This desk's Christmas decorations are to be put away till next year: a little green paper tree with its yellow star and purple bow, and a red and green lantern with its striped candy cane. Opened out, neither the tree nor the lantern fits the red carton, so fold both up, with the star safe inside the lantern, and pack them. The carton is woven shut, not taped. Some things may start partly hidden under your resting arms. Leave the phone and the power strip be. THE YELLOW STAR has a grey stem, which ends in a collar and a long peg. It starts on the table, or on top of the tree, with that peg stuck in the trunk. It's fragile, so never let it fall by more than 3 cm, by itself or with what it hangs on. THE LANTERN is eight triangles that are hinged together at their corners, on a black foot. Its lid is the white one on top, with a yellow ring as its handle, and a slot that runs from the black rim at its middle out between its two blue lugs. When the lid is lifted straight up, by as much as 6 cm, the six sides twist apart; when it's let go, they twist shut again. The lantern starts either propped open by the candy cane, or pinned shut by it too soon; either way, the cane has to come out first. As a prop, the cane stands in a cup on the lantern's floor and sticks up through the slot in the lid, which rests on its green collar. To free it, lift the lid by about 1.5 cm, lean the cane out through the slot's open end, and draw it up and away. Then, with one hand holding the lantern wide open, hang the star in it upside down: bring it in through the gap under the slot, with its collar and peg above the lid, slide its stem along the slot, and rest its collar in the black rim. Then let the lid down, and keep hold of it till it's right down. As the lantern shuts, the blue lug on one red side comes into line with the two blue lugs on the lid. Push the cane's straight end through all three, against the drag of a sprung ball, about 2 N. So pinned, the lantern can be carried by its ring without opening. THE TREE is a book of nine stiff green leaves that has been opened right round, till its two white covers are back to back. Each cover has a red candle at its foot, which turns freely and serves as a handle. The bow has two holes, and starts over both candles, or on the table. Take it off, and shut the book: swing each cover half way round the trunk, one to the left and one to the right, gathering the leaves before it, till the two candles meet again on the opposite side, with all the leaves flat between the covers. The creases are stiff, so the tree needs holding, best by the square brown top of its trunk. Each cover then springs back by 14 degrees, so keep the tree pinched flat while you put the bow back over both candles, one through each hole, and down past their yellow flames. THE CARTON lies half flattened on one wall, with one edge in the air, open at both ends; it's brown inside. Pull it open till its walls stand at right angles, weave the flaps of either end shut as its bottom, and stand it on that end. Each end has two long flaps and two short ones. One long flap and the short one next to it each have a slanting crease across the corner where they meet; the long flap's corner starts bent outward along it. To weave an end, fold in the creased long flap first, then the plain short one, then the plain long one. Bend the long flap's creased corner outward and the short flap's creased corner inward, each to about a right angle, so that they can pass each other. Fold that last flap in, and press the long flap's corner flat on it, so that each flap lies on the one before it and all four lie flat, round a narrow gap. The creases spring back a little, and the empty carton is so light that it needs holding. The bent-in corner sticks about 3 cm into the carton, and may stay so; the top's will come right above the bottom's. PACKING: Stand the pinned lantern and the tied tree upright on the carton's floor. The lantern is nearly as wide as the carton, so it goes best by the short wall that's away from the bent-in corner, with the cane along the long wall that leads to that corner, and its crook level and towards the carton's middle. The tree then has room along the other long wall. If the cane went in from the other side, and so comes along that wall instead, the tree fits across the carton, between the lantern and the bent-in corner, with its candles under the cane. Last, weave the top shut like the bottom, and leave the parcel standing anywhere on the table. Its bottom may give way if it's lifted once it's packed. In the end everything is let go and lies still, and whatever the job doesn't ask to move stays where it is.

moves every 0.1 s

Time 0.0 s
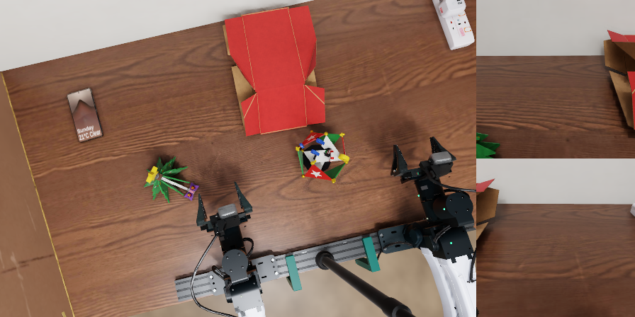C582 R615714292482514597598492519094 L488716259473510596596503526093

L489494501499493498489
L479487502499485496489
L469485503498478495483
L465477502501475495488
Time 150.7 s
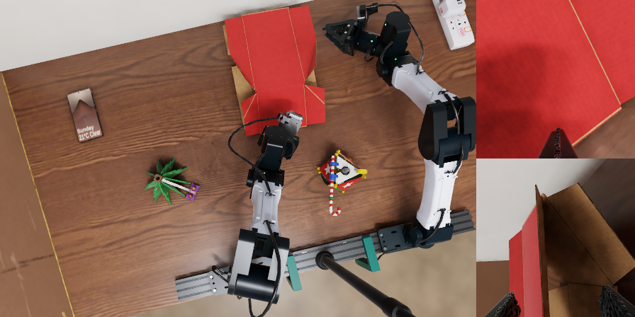C582 R564732378415530544535593504046 L535742308535562570590498457000

R499496501
R500496501
R499496501
R499496501
R490497501 L499514495
R482499500500499500500 L498527490498500500500
R479500500499499500500 L498532488497500501500
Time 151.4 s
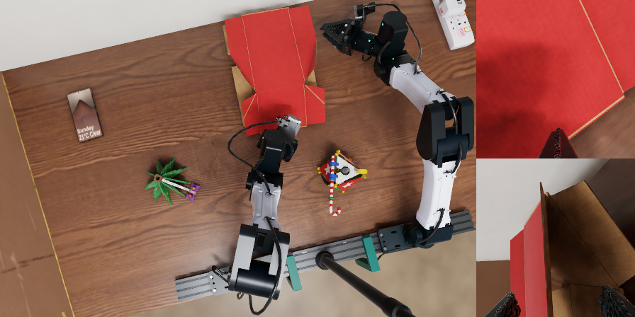C582 R562732378415530544535593504046 L535746307535563570590498457000

R476502503 L503517501501500500500
R478504506 L508499515505500499500
R485504506 L509492517506500499500
R488504507 L508491518505500499500
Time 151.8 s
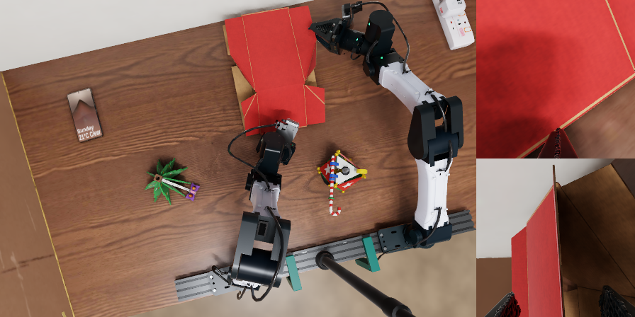C582 R553732378414530542535594505046 L535754305535565568590497457000

R490502509501502500500 L507488520506500499500
R490501510 L507488520506500500500
R491501508 L507488519506500500500
R493500506 L507487518506500500500
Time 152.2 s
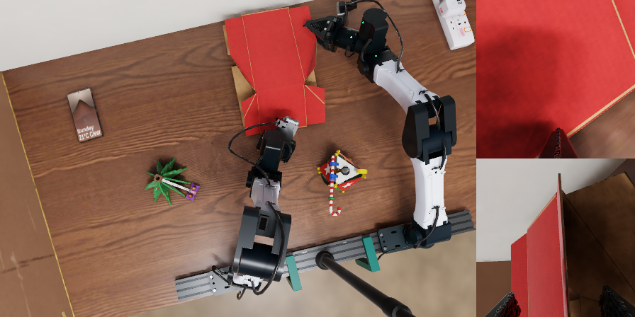C582 R550733381415529543535594505046 L535755307535565568590497457000

R496500504 L507487519506500499500
R499501502 L507488520506499499500
R500502502 L508490521506499499500
R500502501 L508490520506500500500
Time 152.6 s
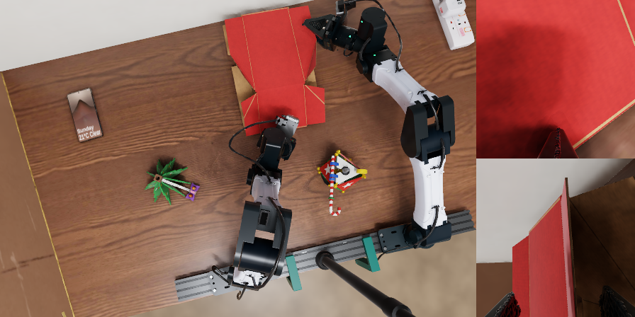C582 R549732381415529543535594506046 L535756309535564568590496458000

R500502501 L507488517506500500500
R500502501 L507486515506500500500
R500502501 L506487514505500500500
R500502501 L506487513505500500500
R500502501 L506486513505500500500
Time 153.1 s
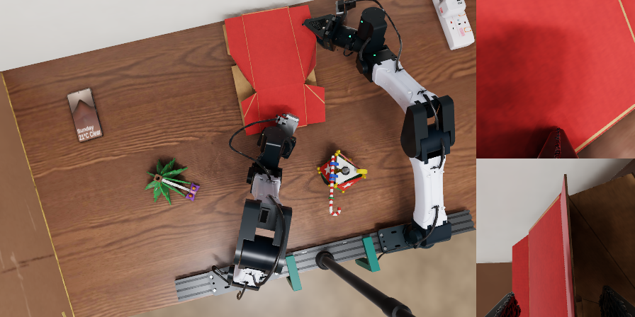C582 R549732381415529544535594506046 L535756310535564569590496458000

L506487513505500500500
L506487513505500500500
L506487513505500500500
L506487513505500500500
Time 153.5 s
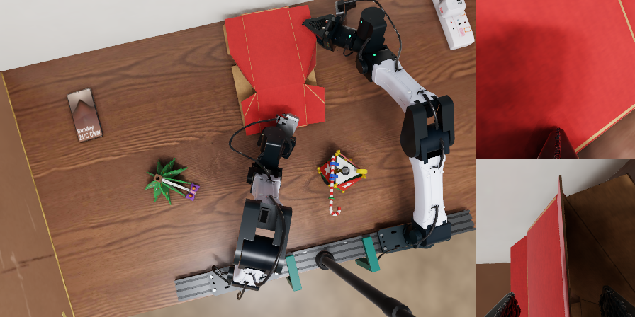C582 R549733381415530544535593505046 L535756310535564569590496458000

L506487513505500500500
L506489510505500500500
L504493506503500500500
L503497503
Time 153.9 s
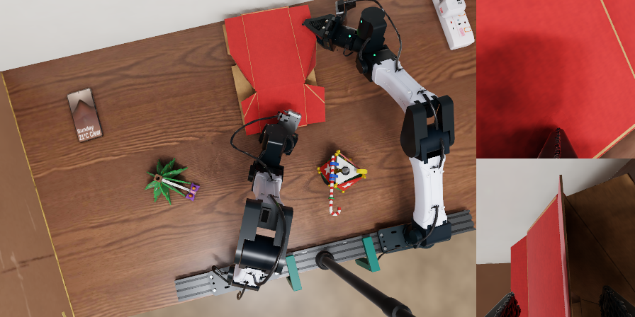C582 R549733381415530544535593505046 L536754313535561571590498457000

L501498502
L501498502
hold
hold
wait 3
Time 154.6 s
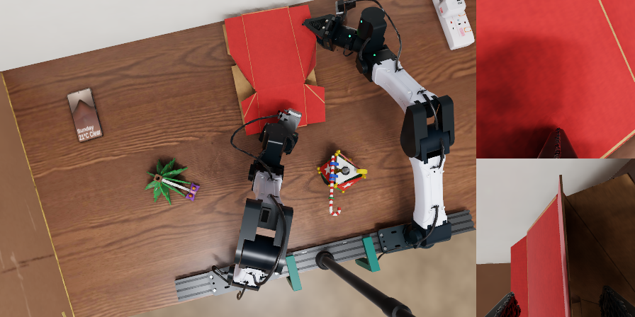C582 R549733381415530544535593505046 L537753314535560572590498457000

hold
hold
hold
R500500500501500500460
R500500500501500500460
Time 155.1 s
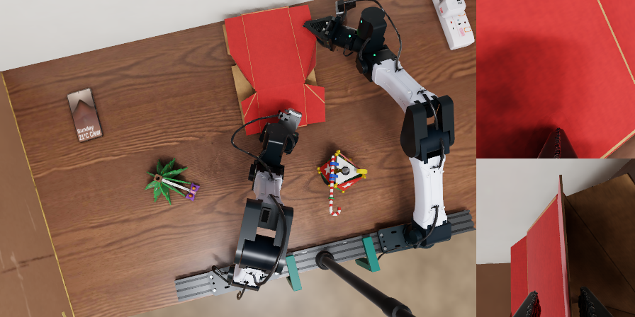C582 R549733381415530544535593505014 L537753314535560572591498458000

R500500499501500500477
hold
hold
hold
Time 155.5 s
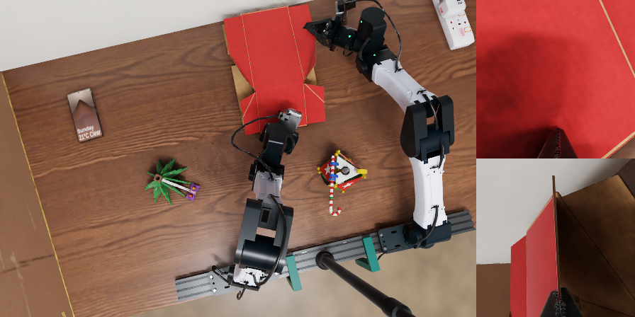C582 R550733382415530544536593505003 L537753314535560572591498458000

hold
hold
hold
hold
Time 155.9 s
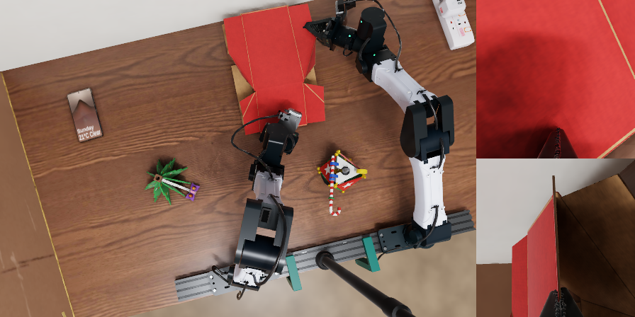C582 R549733382415529544535593506003 L537753314535560572591498458000

R500502499
R500489491504497502498 L501507496500499500500
R499475483509494503499 L502514492499498500500
R499473484508494502498 L502515491
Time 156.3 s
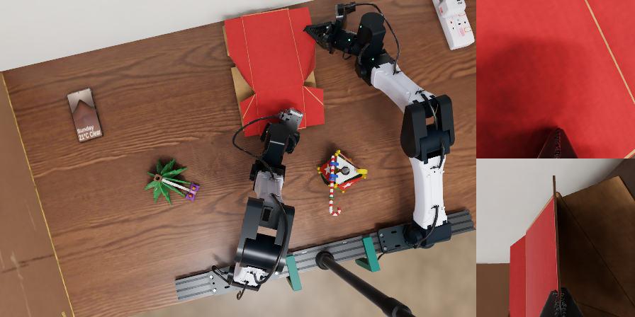C582 R550735380415527545534594507003 L538753314535559573591498458000

R498456483514493502498 L500516489499497500500
R495445479518491503499 L498516489499495500500
R495440474520490503499 L497517490500494499500
R495440471520490503499 L497517490499494499500
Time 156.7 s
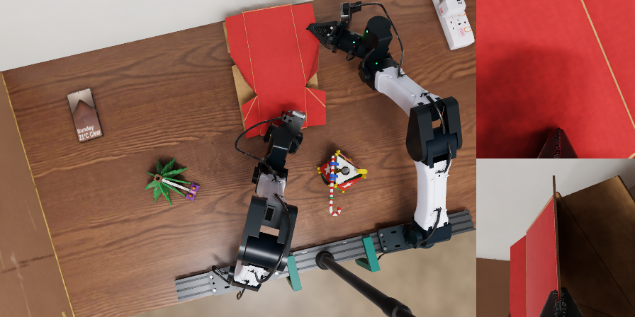C582 R551726377414519547531593520003 L540751315535553577592498460000

R495444469519489503498 L496519490499494500500
R495449467516488502498 L495520490499494500500
R500458471511489501499 L494521490499493501500
R506464475507490501498 L494521490498493501500
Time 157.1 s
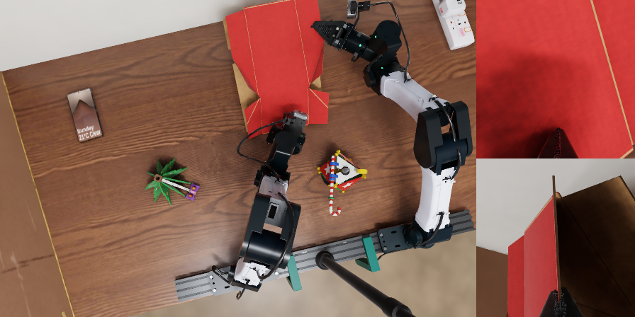C582 R552715373413510548529589534003 L542750315534547581593498463000

R504469474504489501498 L493521489498493501500
R500471471503487501499 L491521489498492501500
R496472468503485501499 L491521489499492501500
R495472467503484501499 L490521490499492501500
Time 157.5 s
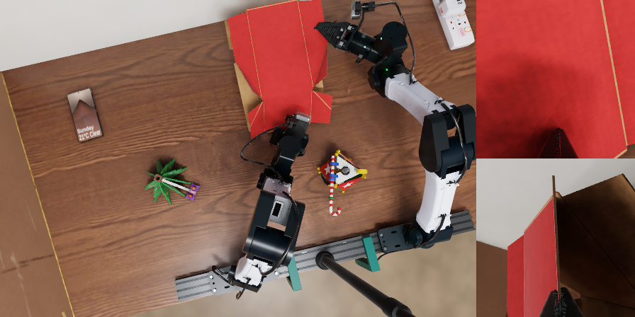C582 R553713371412510547529589536003 L544750315532543584594498465000

R495474465503484501499 L490521490499491502500
R495476464503484501498 L489520490499491502500
R495478464502484501499 L488520490499491502500
R496481464502484501499 L487519491499490502500
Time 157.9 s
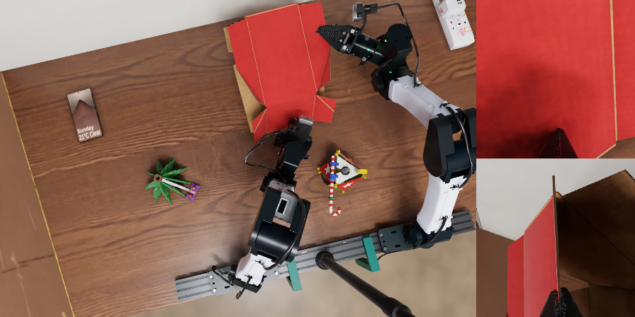C582 R553709365409508542526588539003 L546750314530537588595498469000

R497483465502484501499 L488518492499490502500
R497484464501484500499 L487516493500490502500
R495492472498484499498 L489509500502490501500
R493498480495484498499 L490502507504490500500
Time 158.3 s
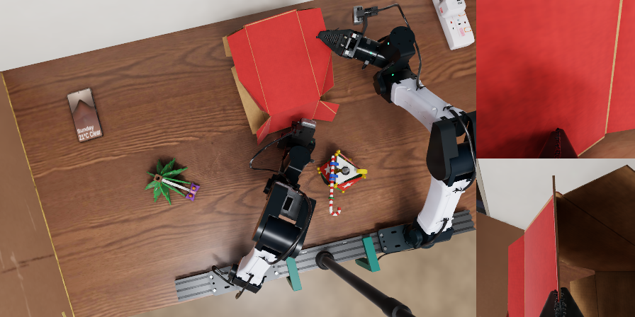C582 R553707361407507536523588541003 L548751314527534590596498471000

R492504488492485497499 L489504508501489501500
R491505494492486496499 L488506508499489502500
R491507499491487496498 L488504507499489502500
R491510501490488496499 L488504506500490501500
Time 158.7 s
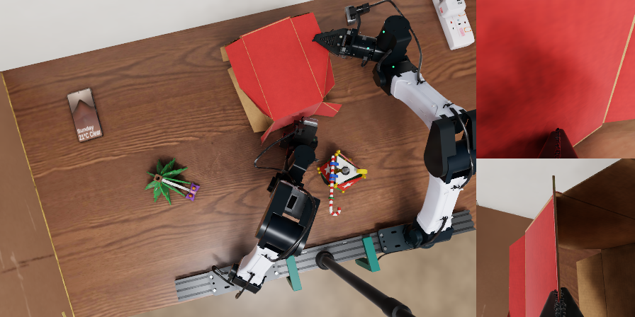C582 R551713362406519527527592529003 L549752315522534591597498477000

R491509501491489497499 L488502506501490501500
R493505500494490498499 L488501506501491501500
R495502499496491499499 L489500506501491501500
R496497497498492500499 L488500506501492501500
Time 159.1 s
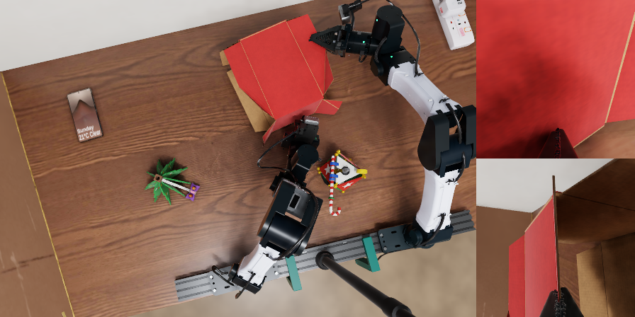C582 R550717364406526523531593520003 L549752316519534592598498480000

R496497496498492500499 L488499506501493501500
R496499496498492500499 L488499505501493501500
R496500496497492500499 L489499505501493501500
R496501496497493500499 L489498505501493501500
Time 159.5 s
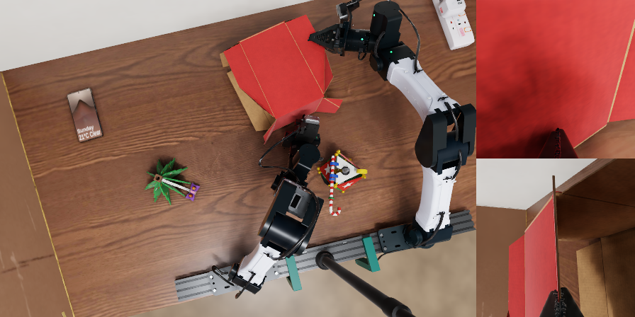C582 R549719365407530520534593516003 L550752317517533593598498482000

R496501497497493500499 L489498506502493500500
R496500495498493501499 L489498505501493500500
R497500494498493502499 L488500504501494501500
R497500493498494502499 L489500504501494501500
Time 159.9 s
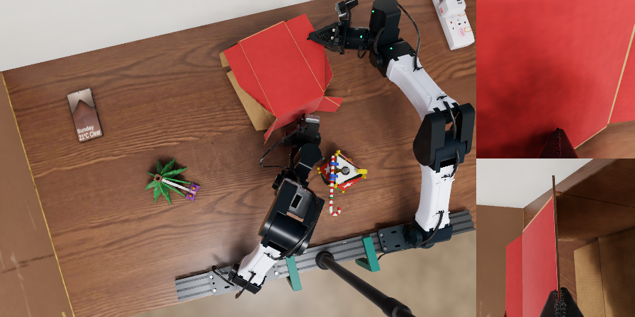C582 R549719366407532519535592516003 L550752317516533593599498484000

R497500493498494502499 L489499503501495501500
R498500492498494502499 L489499503501495501500
R497500492498494502499 L489499503501495501500
R497499492498494503499 L489499503501495501500
R498499492498494502499 L489499503501495501500
R498500492498494502499 L489499503501495501500
R497499492498494503499 L489499503501495501500
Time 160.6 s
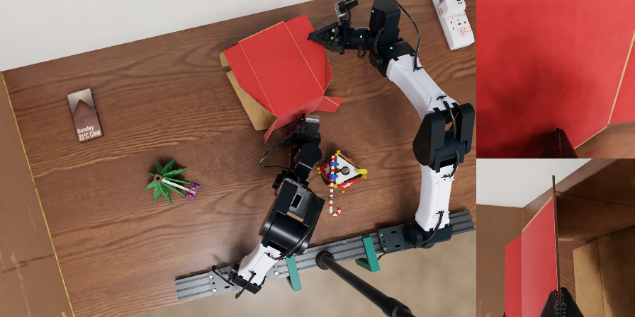C582 R549720366407532519535592516003 L549752317515533593599498485000

R497499493498494503499 L490499503501496501500
R498499493498494503499 L492499503501497500500
R498499493498494502499 L493500502
R498499493498494502499 L494500502
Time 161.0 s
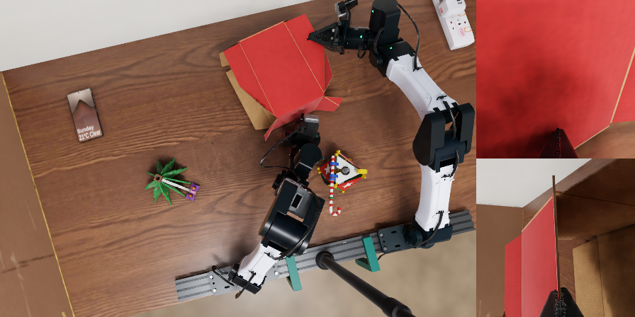C582 R549720366407532519535592516003 L549752318514533594599499486000

R497499493498494503499 L494500502
R498499493498494503499 L494500502
R498499492497494503499 L494499502
R498499492498494503499 L494499502
R498499493498494503499 L494500502
R498499492497494503499 L494499502
R498499492497494503499 L494500502
R498499493497494503499 L494500502
R498499493498494503499 L494499502
R498499493498494503499 L494499502
R498499493497495503499 L494499502
R498499492497494503499 L490494489
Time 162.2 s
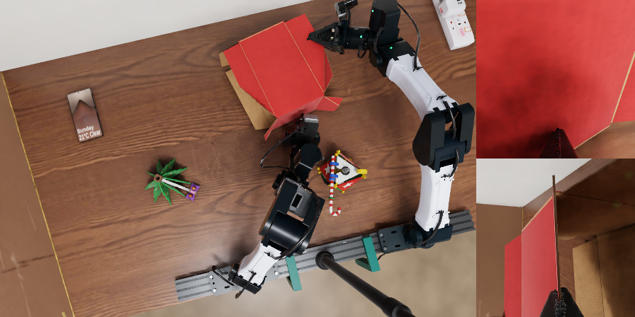C582 R549720366407532519535592516003 L548752318513532594599499487000

R498499492497494503499 L486488475499498501500
R498499493498495503499 L483483464
R499499494498496502499 L488473460
R499500495498496502499 L493471458501502499500
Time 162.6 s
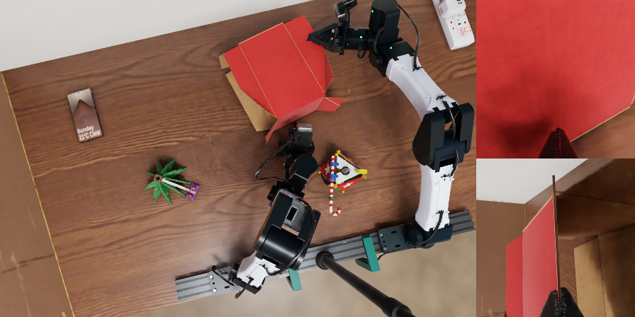C582 R549720366407531517534593516003 L541747309507533594600500492000

R499499495498496502498 L497480464500503499500
R499499495498496502499 L493484466498504497500
R499499496498497502499 L486486467496505494500
R499500496498497501499 L482484467496505493500
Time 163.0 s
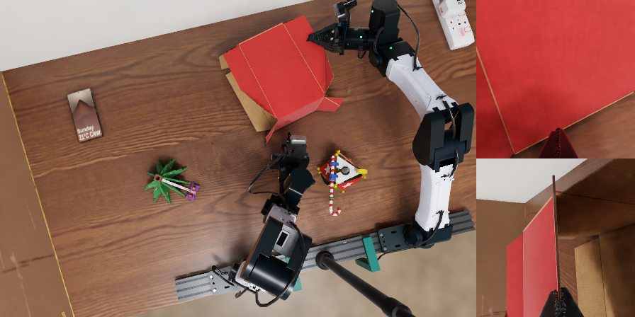C582 R549720365406531517534593516003 L537742300506534594600500494000

R499500496498497501499 L481481469497505490500
R499499496498497501499 L481483468496506489500
R499500496498497501499 L481485467495507488500
R499499496498497502499 L482484467495508487500
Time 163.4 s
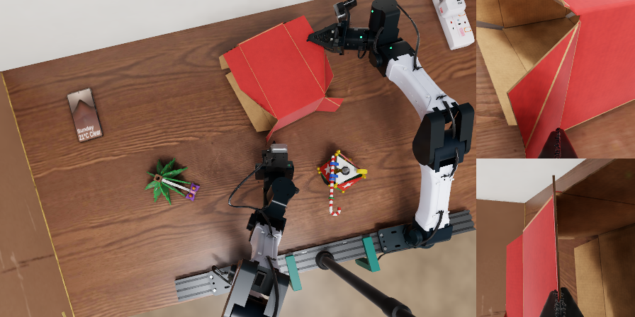C582 R549720365406531517534593516003 L525735292505536593600491498000

R499499496499497502499 L485484466496509486500
R499499496498497501499 L487485467497510486500
R499499496498497501499 L485474471498510485500
R499499496499497502499 L483463476499511484500
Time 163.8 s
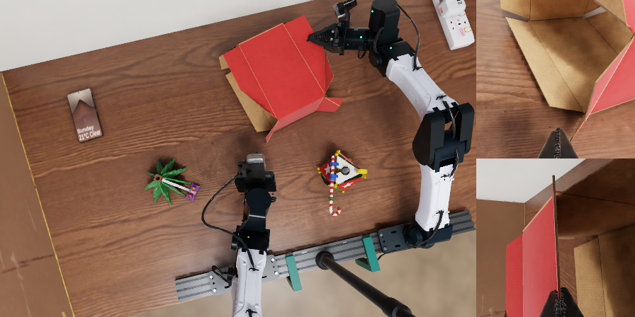C582 R549720365406531516534593516003 L511729282506541591598478503000

R499499497499497502499 L494467488498511480500
R499499496498497501499 L508470501498512476500
R499499496498497501499 L516483506494512474500
R499499496499497502499 L516491506491510472500
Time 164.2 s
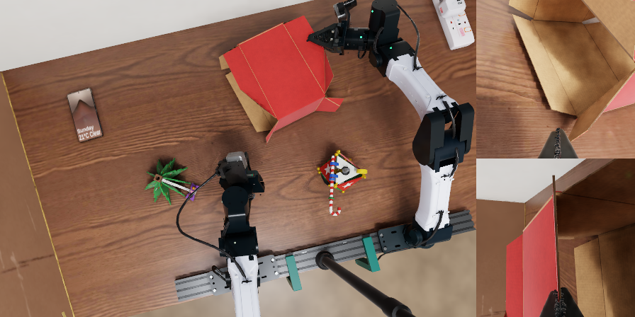C582 R549720365406531516534593516003 L506722282515544589591459505000

R499499496499497502499 L516489509491509471500
R499499496498497501499 L515485511492508471500
R499500496498497501498 L515483512493508471500
R499499496498497501499 L515483512493507471500
